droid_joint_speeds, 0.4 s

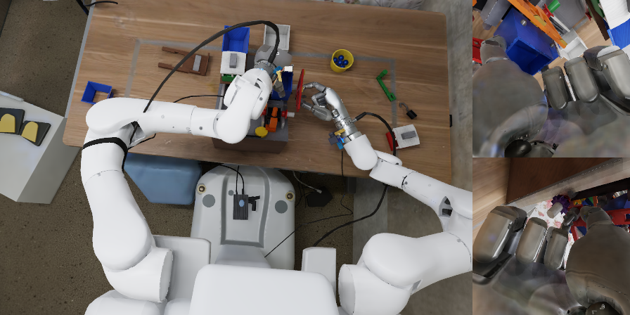R joints -6 -71 -105 -97 30 39 -33, 508 -130 154, 16 94 -31, -97 21 12, 16, tips -58 -147 234, -55 -172 234, -29 -143 139, -8 -144 134, 11 -149 126. L joints -13 34 83 -130 45 68 -60, 502 -50 244, -1 0 -100, 100 -1 -1, 61, tips -72 133 222, -73 210 223, -33 153 124, -12 156 120, 8 161 112. Camera 107 43 1037, 20 2 -98, 8 -100 0

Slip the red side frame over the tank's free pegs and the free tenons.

[0.00, 0.00, 0.00, 0.00, 0.00, 0.00, 0.00, 1.00, 0.000, 0.000, 0.000, 0.000, 0.000, 0.000, 0.000, 0.000, 0.000, 0.000, 0.000, 0.000, 0.000, 0.000, 0.000, 0.01, 0.00, 0.00, 0.00, 0.01, 0.00, 0.01, 0.82, 0.000, 0.000, 0.000, 0.000, 0.000, 0.000, 0.000, 0.000, 0.000, 0.000, 0.000, 0.000, 0.000, 0.000, 0.000]
